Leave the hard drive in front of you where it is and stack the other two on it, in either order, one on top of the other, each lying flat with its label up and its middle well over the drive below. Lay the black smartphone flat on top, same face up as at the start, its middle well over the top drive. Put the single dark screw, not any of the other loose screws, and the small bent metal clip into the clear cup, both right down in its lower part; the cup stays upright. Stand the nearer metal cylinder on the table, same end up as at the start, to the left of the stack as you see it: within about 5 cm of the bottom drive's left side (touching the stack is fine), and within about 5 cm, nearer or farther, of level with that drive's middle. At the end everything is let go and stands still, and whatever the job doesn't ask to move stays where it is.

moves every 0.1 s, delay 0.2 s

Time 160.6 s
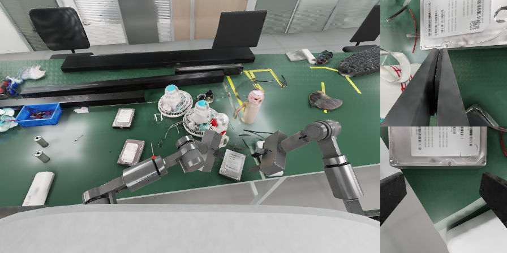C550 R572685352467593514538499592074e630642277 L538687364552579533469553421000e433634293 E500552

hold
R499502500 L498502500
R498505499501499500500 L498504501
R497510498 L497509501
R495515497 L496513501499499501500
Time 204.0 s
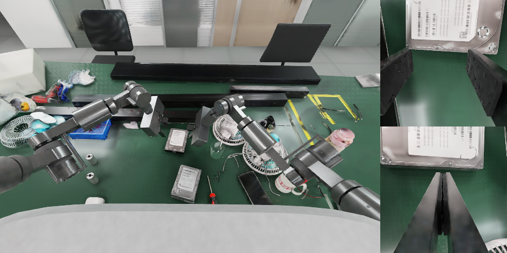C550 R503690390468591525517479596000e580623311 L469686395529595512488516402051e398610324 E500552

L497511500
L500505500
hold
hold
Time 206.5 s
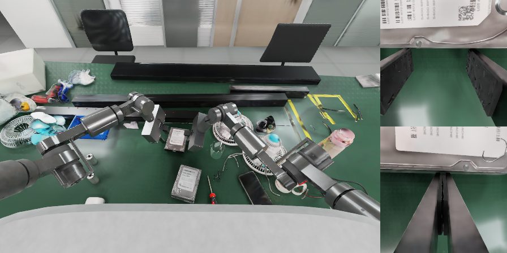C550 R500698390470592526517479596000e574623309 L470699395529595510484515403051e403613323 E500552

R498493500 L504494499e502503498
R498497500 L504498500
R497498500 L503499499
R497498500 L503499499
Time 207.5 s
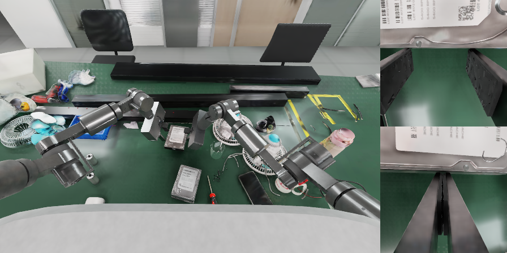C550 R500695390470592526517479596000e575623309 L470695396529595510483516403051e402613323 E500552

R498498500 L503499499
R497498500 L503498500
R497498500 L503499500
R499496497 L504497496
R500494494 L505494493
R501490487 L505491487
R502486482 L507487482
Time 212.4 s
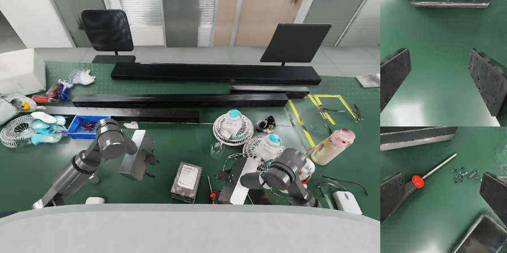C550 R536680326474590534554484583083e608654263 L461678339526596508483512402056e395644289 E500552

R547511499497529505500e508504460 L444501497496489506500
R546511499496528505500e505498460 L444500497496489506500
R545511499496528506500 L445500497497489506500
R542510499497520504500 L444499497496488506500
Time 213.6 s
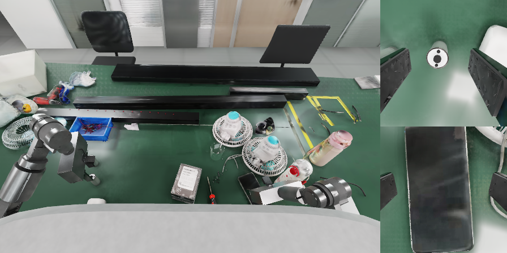C551 R576699320490591541597500524094e619656225 L394684331501600500525500403056e370646272 E500552

Re496503500 L498508500
Re496503500 L500504500e504505498
Le504504499
hold
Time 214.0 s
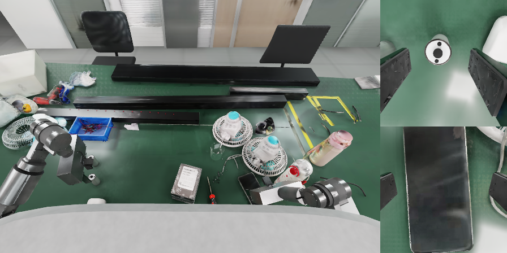C551 R576699320490591541597500524094e619656224 L391688331500600500525499403056e368646270 E500552

hold
hold
L499503500
L499507501
L500515501
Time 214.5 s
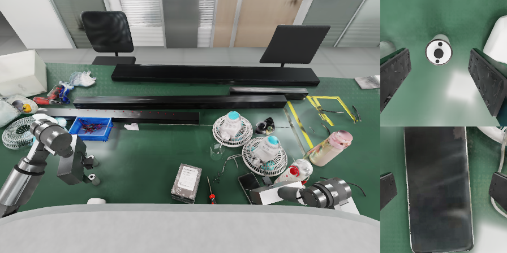C551 R576699320490591541597500524094e619656224 L391688331500600500525499403056e368647269 E500552

L499521501
L499521500
L500519499
L500512499
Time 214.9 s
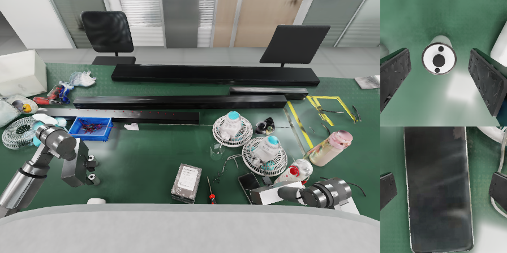C551 R576699320490591541597500524094e619656224 L391695331501600499525499403056e368648266 E500552

L500505500
L500501500500500500460e505502498
L500500500500500500460e505502498
L501500500500499500464
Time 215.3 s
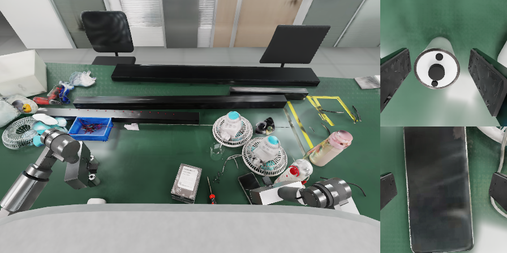C551 R576699320490591541597500524094e619656224 L391700331500600499525499403046e368648264 E500552

L500500500500500500468
L500500500500500500468
L500499500500500500468
L500495500
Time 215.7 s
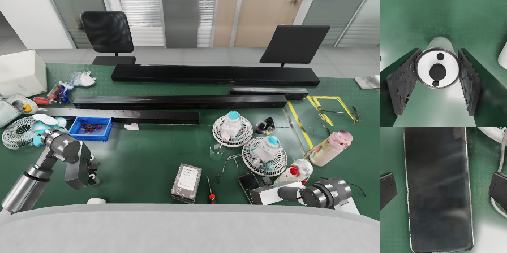C551 R576699320490591541597500524094e619656224 L391700331500600500526500403033e369649264 E500552

L500492500
L500487500
L500482500
L500484501
L500489501
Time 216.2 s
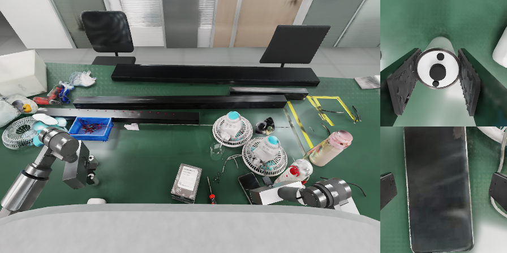C551 R576699320490591541597500524094e619656224 L390697330500600499525499403033e369648265 E500552

L500494501
L500498500
Le504501498
hold
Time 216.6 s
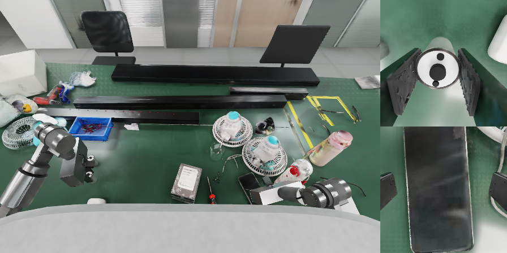C551 R576699320490591541597500524094e619656224 L390693331500600499525499403033e369648267 E500552

hold
hold
hold
L508497500500501500490
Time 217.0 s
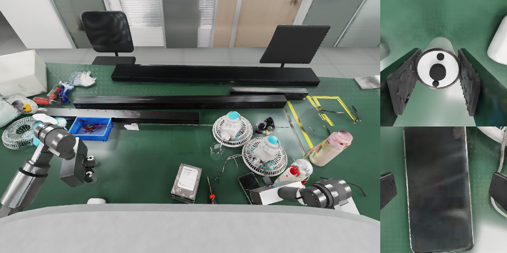C551 R576699320490591541597500524094e619656224 L391693331500600499526499403033e371648267 E500552

L516495499500503500490
L533492499501506499490
L546490498500508500490
L553494498500510500490
L556497498500511499490
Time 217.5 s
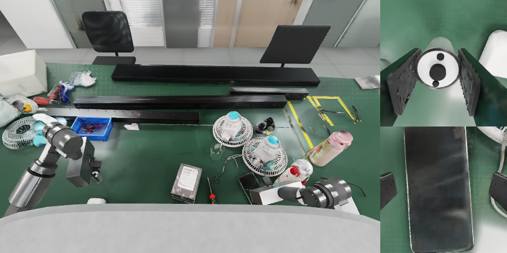C551 R576699320490591541597500524094e619656224 L401690330500600499519499402033e376649269 E500552

L557498498500512500490
L557498498501512500490
L557499498500511500490
L557499498500511500490
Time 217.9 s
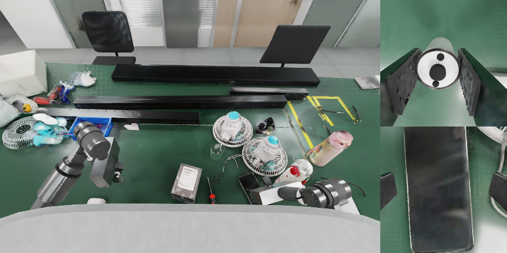C551 R576699320490591541597500524094e619656224 L425689329500600499502499400033e390649275 E500552

L557498498501511499490
L556499497500511499490
L552503498500510500490
L548505499500508500490
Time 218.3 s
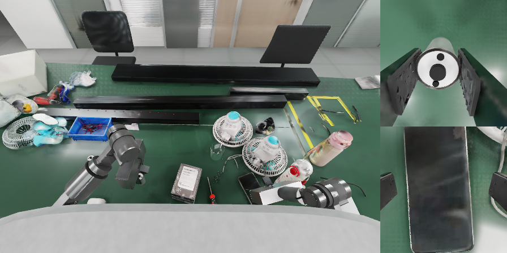C551 R576699320490591541597500524094e619656224 L450689327500600499485499401033e404648279 E500552

L540510498500506500490
L533514498500504500490e514495505
L523514499e507496504
L516514500
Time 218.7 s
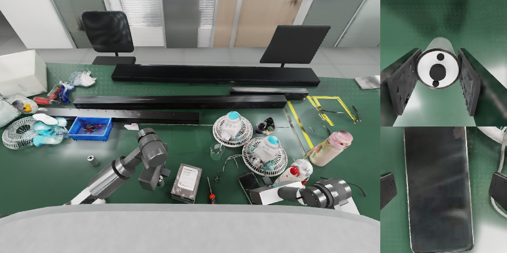C551 R576699320490591541597500524094e619656224 L469693326500600499474499403033e416646282 E500552

L509512500
L504508500
L501504500
L500502500
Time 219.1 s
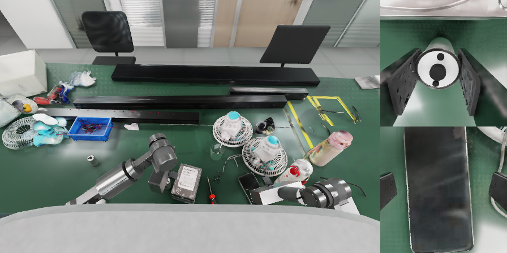C551 R576699320490591541597500524094e619656224 L475698326500600499473499404033e418645283 E500552

L500501501500500500519
L500500501500500500519
L500499500500500500512
hold
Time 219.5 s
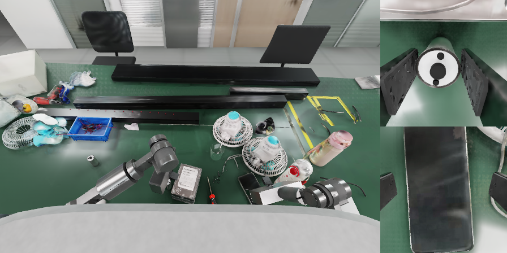C551 R576699320490591541597500524094e619656224 L475700326500600499473499404045e418645282 E500552

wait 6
R499503500500498500500
R497506499500496500500
R496510499500496500500
R496514499500496500500
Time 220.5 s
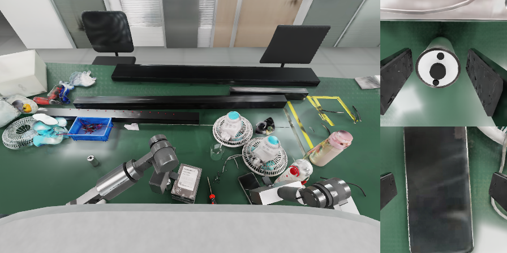C551 R576700321489591541597500526094e619656224 L475700326500600499473499404051e418645282 E500552

R498513499
R500511499
R500507500
R500503500
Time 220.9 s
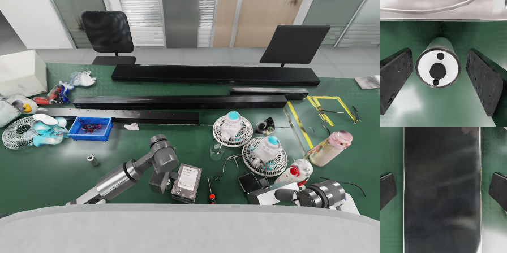C551 R574705320487591540595500530094e620655223 L475700326500600499473499404051e418645282 E500552

R500501500500500500460
R500500500500500500460
R500500500500500500460
R500500500500500500460
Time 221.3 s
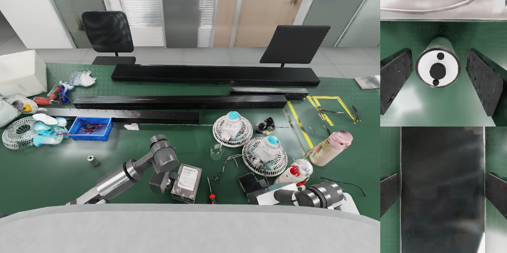C551 R574707320487591540595500530083e620655222 L475700326500600499473499404051e418645282 E500552

R500499500500500500460
R500496499
R500492500
R500486500
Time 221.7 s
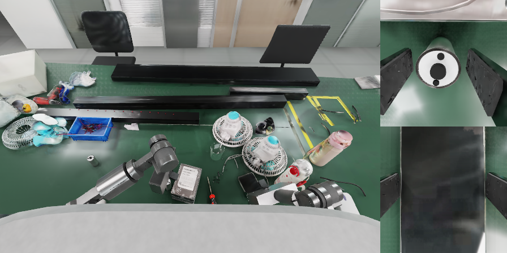C551 R574707320487591540595500530083e620655222 L475700326500600499473499404051e418645282 E500552

R500481500
R500485501
R500489501
R500494500e494501502
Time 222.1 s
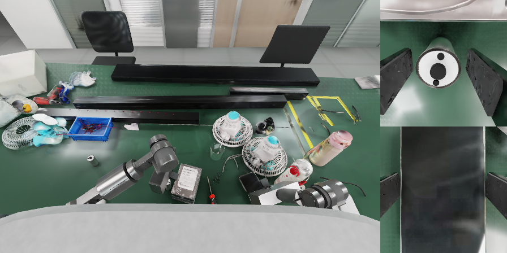C551 R575702319488591540595499531083e620655224 L475700326500600499473499404051e418645282 E500552

Re495501500
hold
hold
hold
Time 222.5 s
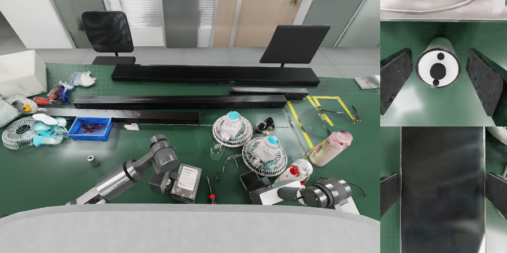C551 R575699320488591540595500530083e619656225 L475700326500600499473499404051e418645282 E500552

R495494501 L500495500
R490489501 L499489500
R481480502 L495480501
R473471503 L492473502
R465470505500502500490 L479477506
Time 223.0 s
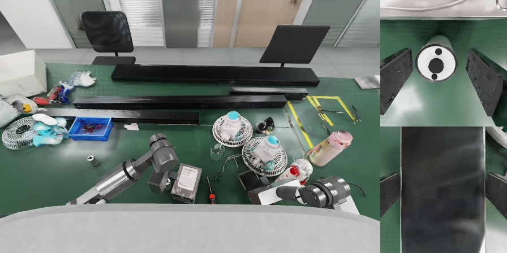C551 R572696320488591539595500530083e615656227 L474697326500600499473499404051e418645283 E500552

R460472505500504500490 L467483509
R451479505501508500490 L455490512
R446486506500512500490 L449494514
R442492506500513501490 L447495514e455497506
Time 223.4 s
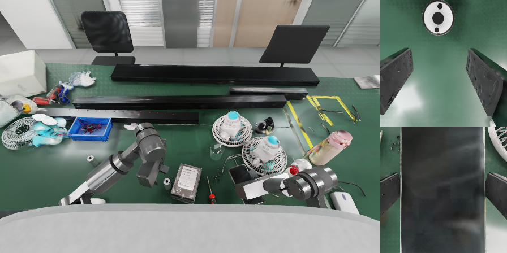C551 R556685321490591540597499525083e599658238 L463688329500600499473499404051e412644286 E500552

R441496506501513501490 L447495514e454496506
R441497505500513500490 L449495514
R441497505500514500490 L452496513
R443497505501513500490 L466497509
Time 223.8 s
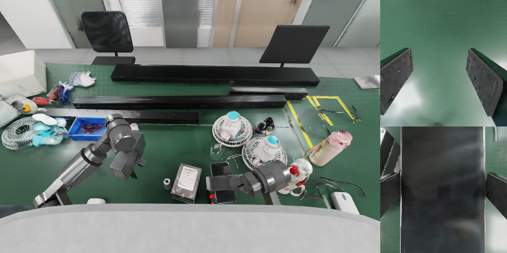C551 R532683324498591541600500504083e574655242 L441686335500600499473499404051e395643288 E500552

R445498504500512500490e461480520 L478497505
R453500504500509500490e474483525 L490498503
R461500505501504500490 L497500501
R474505503
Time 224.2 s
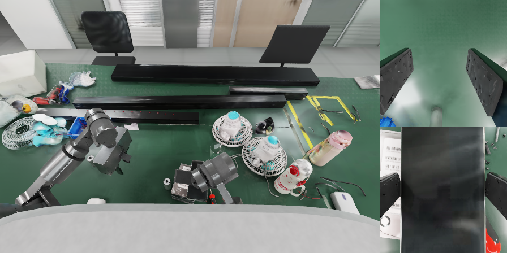C551 R509684326506591540599500484083e554647247 L427685339500600499474499404051e385641289 E500552

R484509502500501500490e499496515
R493510501e508500519
R499509502
R501506500
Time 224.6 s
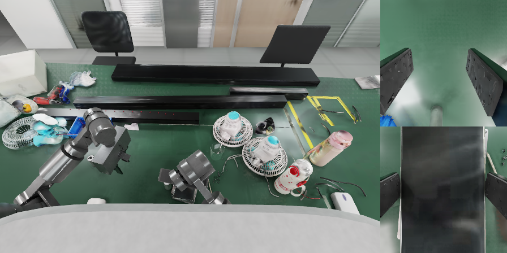C551 R498687327507591540598501480083e550644253 L427685339500600499474499403051e384641289 E500552

R500502500
R500501500500500500514e507500512
R500500500500500500512e507500512
R501500501500500499507
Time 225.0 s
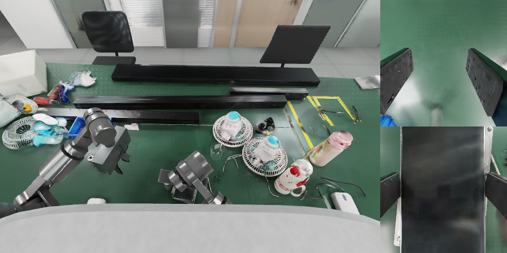C551 R498688327507591541598501480086e551645255 L427685339500600499474499404051e384641289 E500552

hold
hold
hold
hold
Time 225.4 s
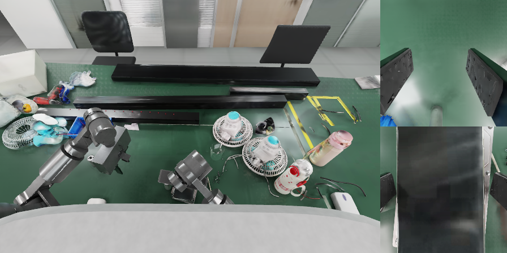C551 R498689327508591540598500480096e553645257 L427685339500600499474499404051e384641289 E500552

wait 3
R500495500
R499491500
R499485500
R501479500e504495519
R513481500e516500522
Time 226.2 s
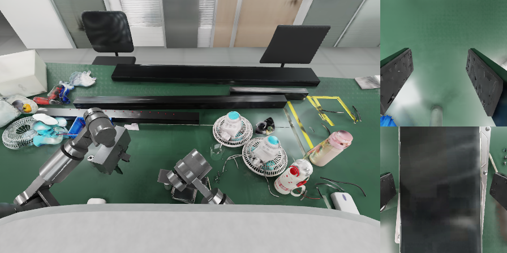C551 R498687327508591540598500480096e553644259 L427685339500600499474499404051e384641289 E500552

R526485502
R541492501
R550497500
R554499500
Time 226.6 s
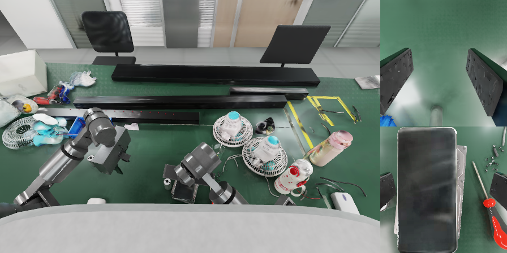C551 R506679327508591541598500480096e559645265 L427685339500600499474499404051e384641289 E500552

R555499500e547512505
R553499500e546510504
R550499501
R543499501
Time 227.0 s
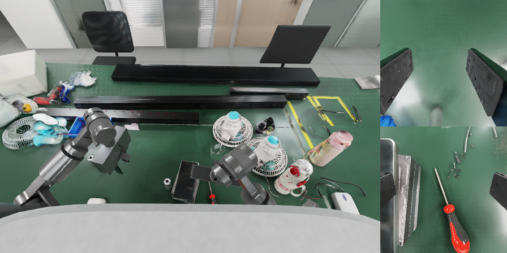C551 R528678327508591541598500480096e576651265 L427685339500600499474499404051e384641289 E500552

R536499500
R525499500
R516500500
R507500500
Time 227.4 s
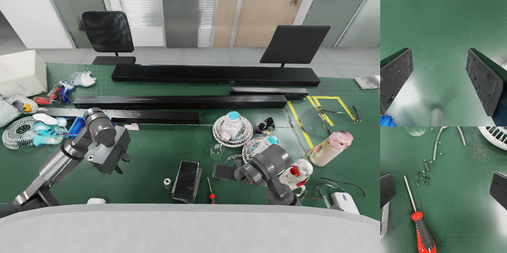C551 R545677327508591541598500480096e590653264 L427685339500600499474499404051e384641289 E500552

hold
hold
hold
hold
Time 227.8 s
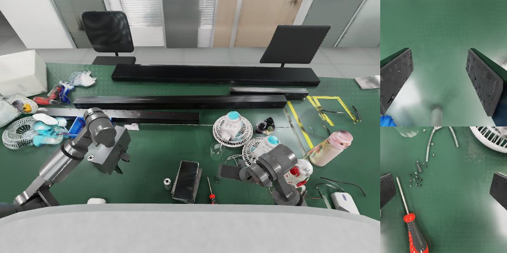C551 R548677327509591541598500480096e593653264 L427685339500600499474499404051e384641289 E500552

hold
hold
hold
hold
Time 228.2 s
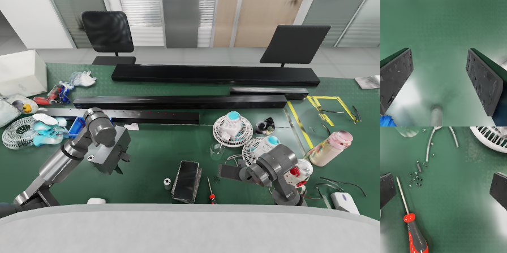C551 R548677327509591541598500480096e593653264 L427685339500600499474499404051e384641289 E500552

hold
hold
hold
hold
